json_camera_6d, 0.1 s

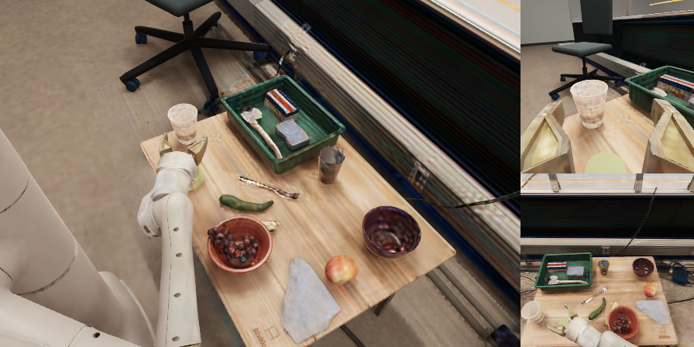R -202 -101 1084, 6 -73 68, 100 6 -3, 113. Camera 917, 0 -65 -76
{"arm": {"position": [-0.202, -0.101, 1.084], "rotation": [0.020, -0.677, -0.736, 0.998, 0.057, -0.026], "gripper": 0.113}}

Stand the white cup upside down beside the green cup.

{"arm": {"position": [-0.196, -0.105, 1.085], "rotation": [-0.013, -0.697, -0.717, 0.995, -0.079, 0.058], "gripper": 0.114}}
